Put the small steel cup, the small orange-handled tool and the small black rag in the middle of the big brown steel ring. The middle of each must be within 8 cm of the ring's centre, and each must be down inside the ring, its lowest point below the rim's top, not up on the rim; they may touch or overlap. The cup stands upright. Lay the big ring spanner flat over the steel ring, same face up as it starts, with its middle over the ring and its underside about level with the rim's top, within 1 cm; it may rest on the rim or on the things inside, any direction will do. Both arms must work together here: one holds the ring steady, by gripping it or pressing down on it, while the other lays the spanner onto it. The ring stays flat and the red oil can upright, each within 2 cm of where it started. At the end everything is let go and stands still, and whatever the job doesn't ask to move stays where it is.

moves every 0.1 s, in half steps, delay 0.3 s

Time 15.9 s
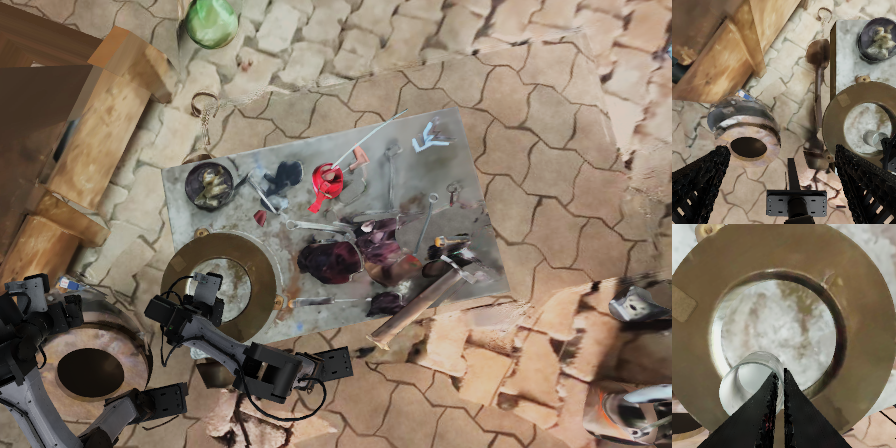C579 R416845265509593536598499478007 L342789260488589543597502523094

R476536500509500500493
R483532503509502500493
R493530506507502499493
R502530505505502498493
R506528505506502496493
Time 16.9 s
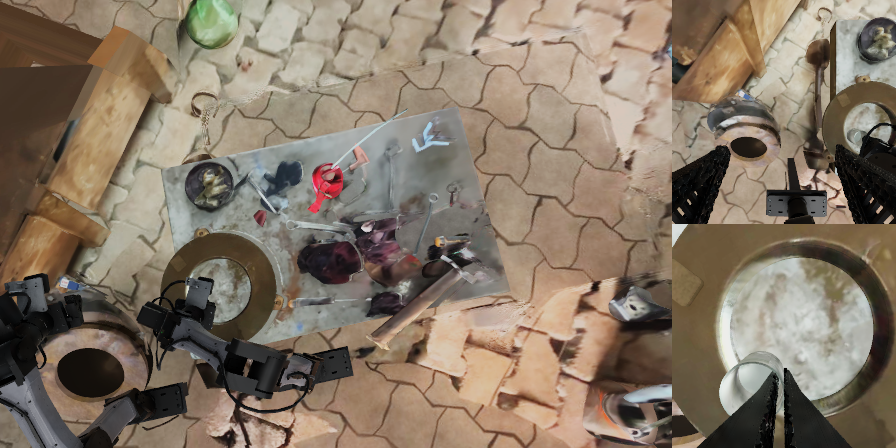C579 R409853264507592538598501479007 L342789260488589543597502523094

R513522500503502493493
R514520498503502493493
R514520498503502493493
R514520498503502493493
R513516500503502495493
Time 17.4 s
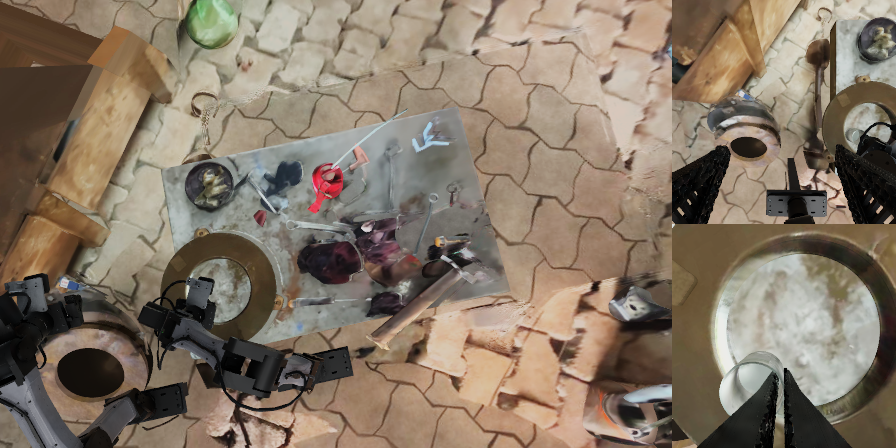C579 R409854264507592538598501479007 L342789260488589543597502523094

R508508502
R504502502
hold
hold
hold
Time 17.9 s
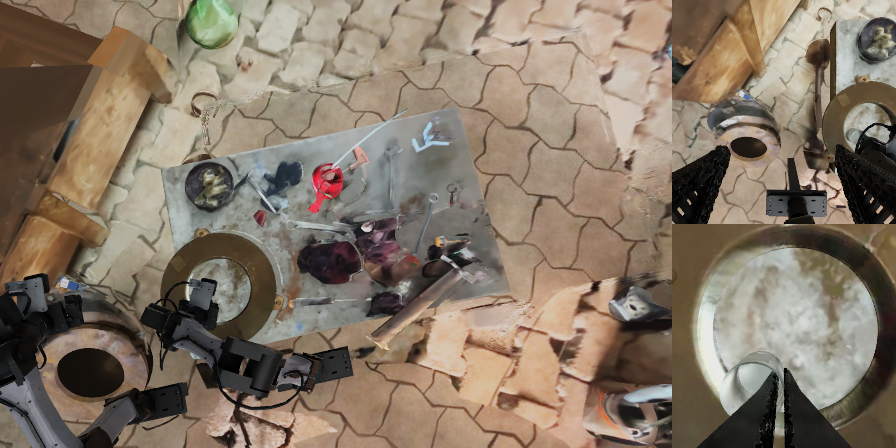C579 R410857264510592538598499478007 L342789260488589543597502523094

hold
R500500500500500500517
R500500500500498500517
R500500500500500500513
hold
hold
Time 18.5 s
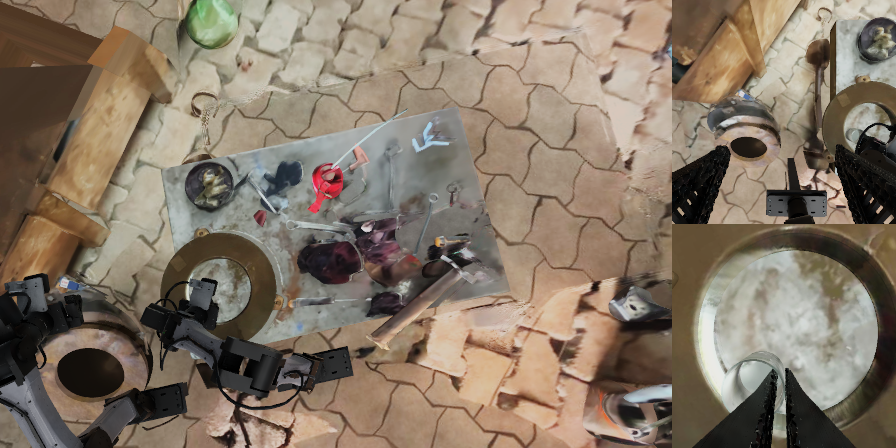C579 R410857264510591540597499478023 L342789260488589543597502523094

hold
R501474498
R501448498
R512424503
R519402511500500504500
R544406525502502510500
R564416539504504511500
R584440548502504510493
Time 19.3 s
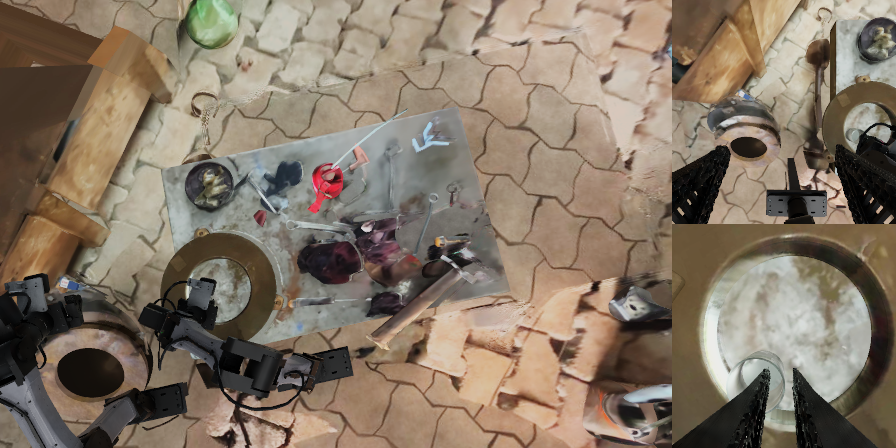C579 R411854264511591539597498478023 L342789260488589543597502523094

R593464546502502505493
R586476543501500507491
R571476546502498514494
R561476549503496521494
R556476550506494525500
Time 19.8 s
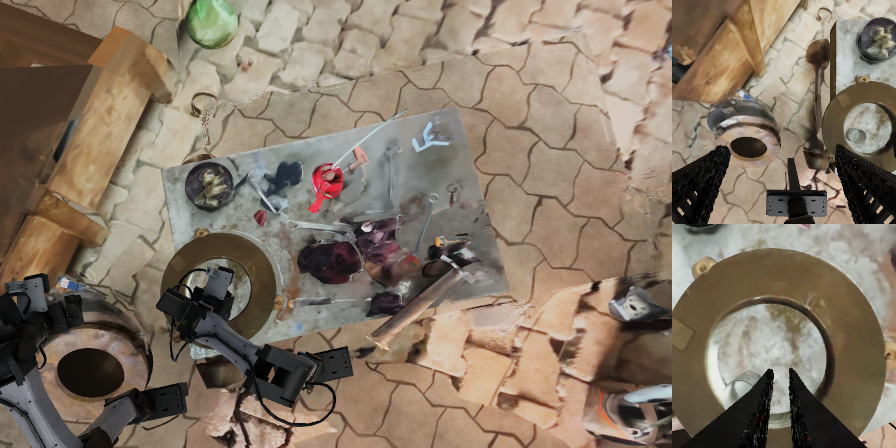C579 R427843272510590541596503471014 L342789260488589543597502523094

R551478551505494527500
R547478551507492528500
R546478552508492530493
R545478554510492531493
R543478555512490532500
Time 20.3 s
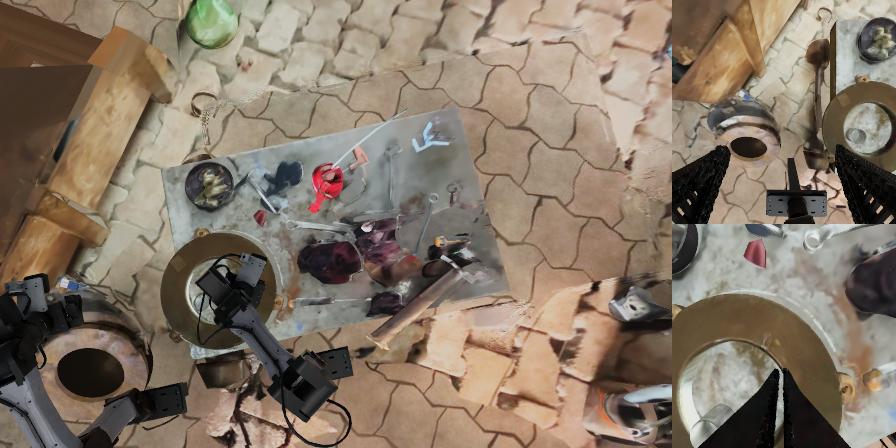C579 R444842282506590542593511464007 L342789260488589543597502523094

R541476559514490531500
R541474559514488531500
R540472561516488532500
R539470563518488533500
R539472563520488533500
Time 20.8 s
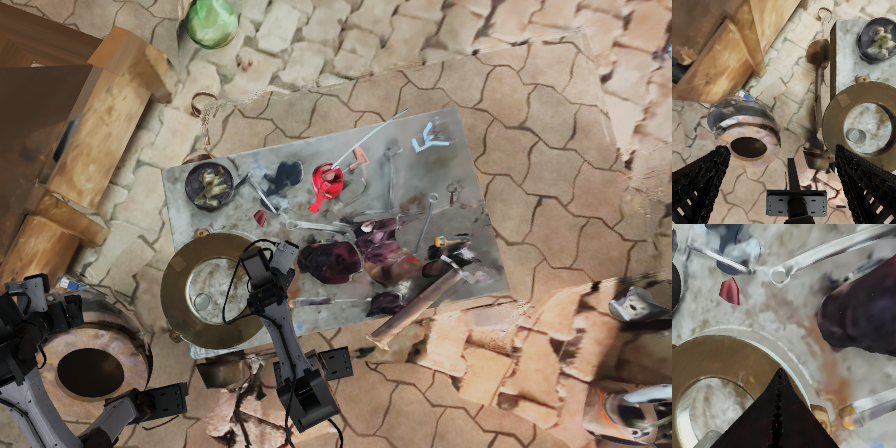C579 R460843290499591542588521458000 L342789260488589543597502523094

R540474565519488531500
R541476568519488531500
R541474572519486531500
R543460582525488532500
R546450590528488529500
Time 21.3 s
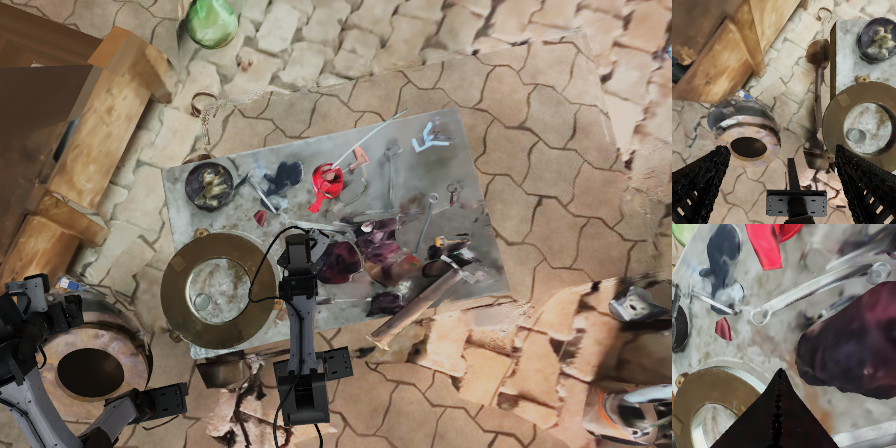C579 R474843298490589545582533453000 L342789260488589543597502523094

R547450588528488529500
R549454589528488529500
R551458588527490528500
R552460586528490526500
R554458587528490526500
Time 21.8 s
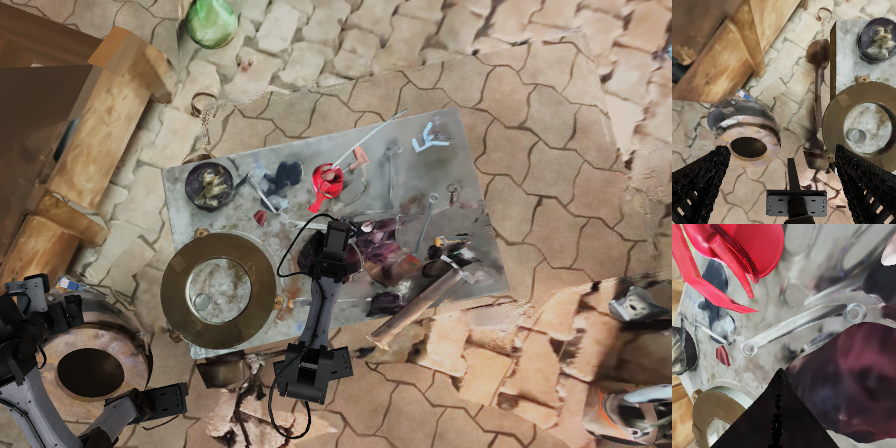C579 R488845307480586546574544449000 L342789260488589543597502523094

R555460585526492525500
R556464584526492525500
R551470579523492526500
R548474576520492527500
R547478575518492528500
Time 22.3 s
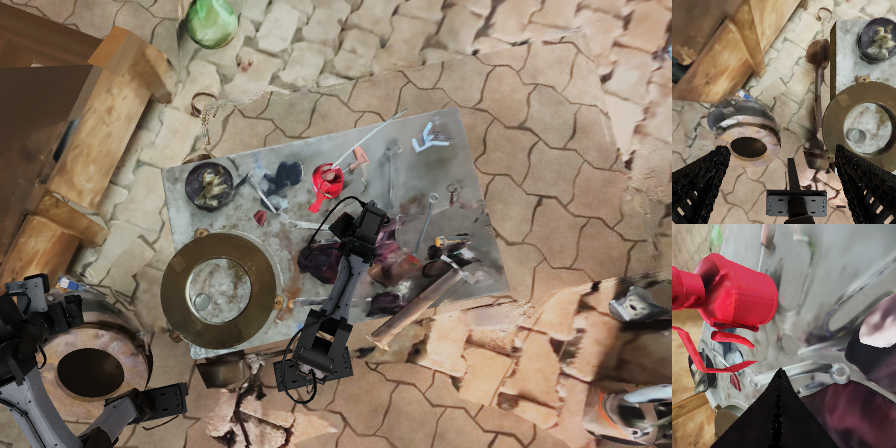C579 R503845322471580552565557449000 L342789260488589543597502523094

R547480575516494527500
R543484573514494526500
R539488571514494526500
R536492574513494528500
R531494570511496527500
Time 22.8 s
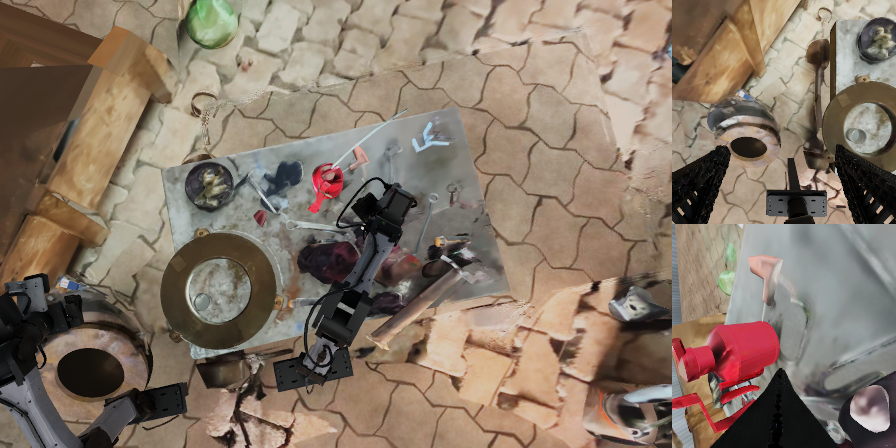C579 R514847335465575556558564450000 L342789260488589543597502523094

R519490549510496525500
R510490540509496524500
R509486537509496524500
R511488543510498522500
R508490535508498521500
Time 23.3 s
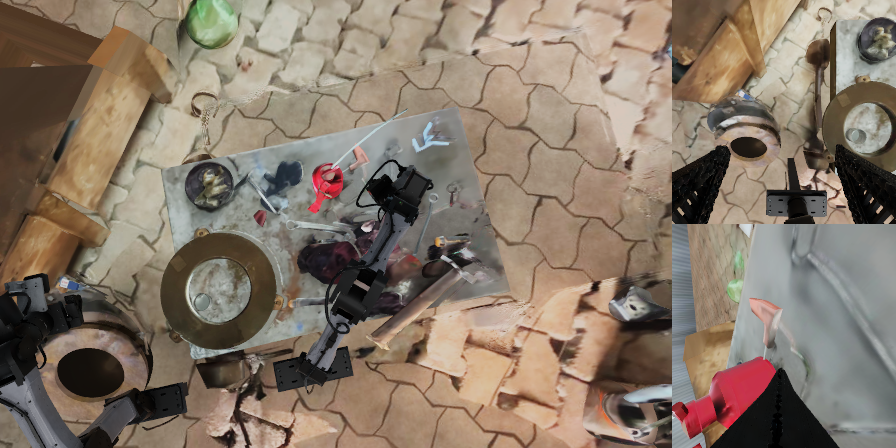C579 R522851348460571558553569451000 L342789260488589543597502523094

R503490526508498521500
R502486523509496519500
R501484521509496518500
R501484521509496518500
R500484518509496518500
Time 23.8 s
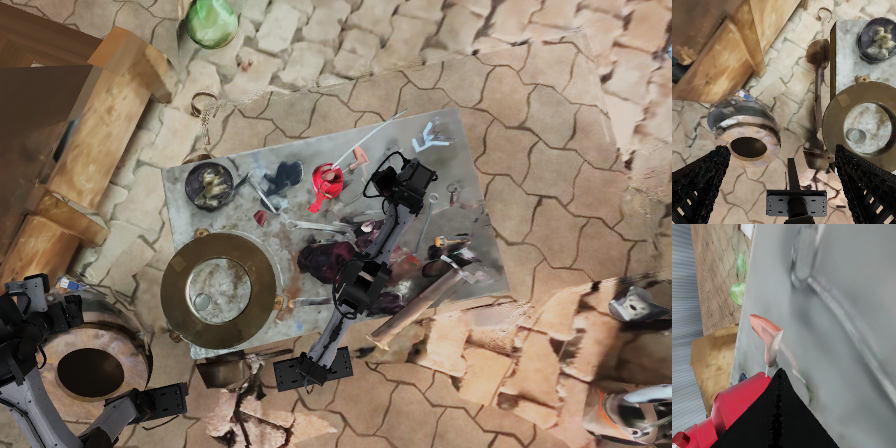C579 R525854355457569558549572451000 L342789260488589543597502523094

R500486520509496518500
R500484515508496517500
R498482510508496515500
R495480506508494515500
R494478504508494515500
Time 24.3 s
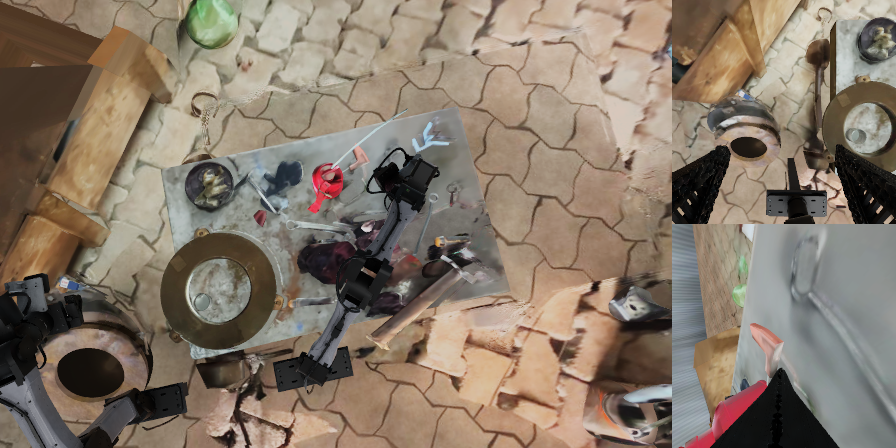C579 R526855358457568559548573451000 L342789260488589543597502523094

R494478504508494515500
R494480504509494513500
R494484504509496513500
R497488501507496510500
R499490502506498507500
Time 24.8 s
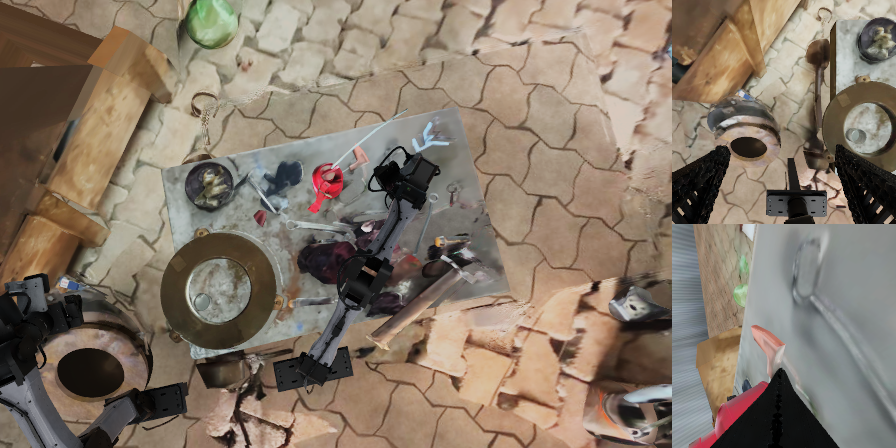C579 R526854359455567559546574451000 L342789260488589543597502523094

R499494502
R497496501
hold
hold
hold
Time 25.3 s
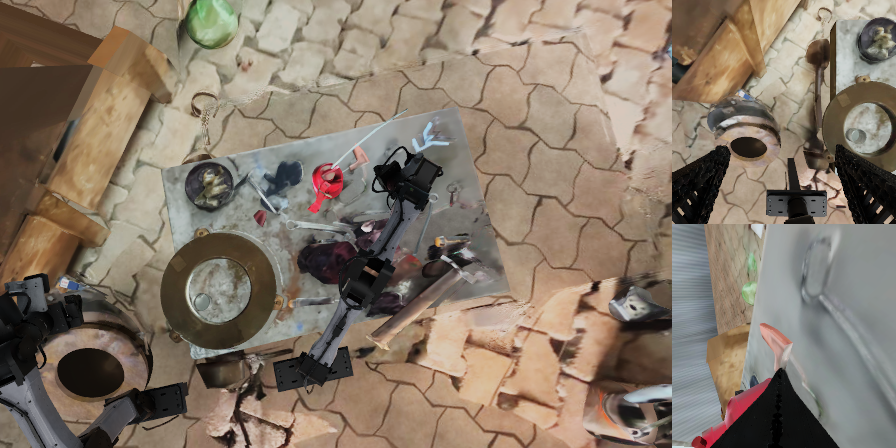C579 R526853359451563560543578454000 L342789260488589543597502523094

hold
R489502519
R476504537
R467510551
R459516554
R463516542
R475518535
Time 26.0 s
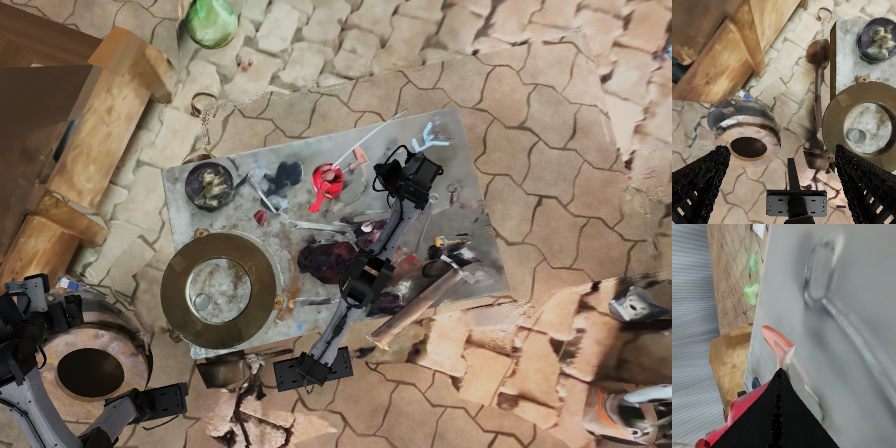C579 R525853362451562561542578454000 L342789260488589543597502523094

R490518531501502494500
R499516530504504491500
R499518526502502490500
R495520520502502490500
R495524520502502490500
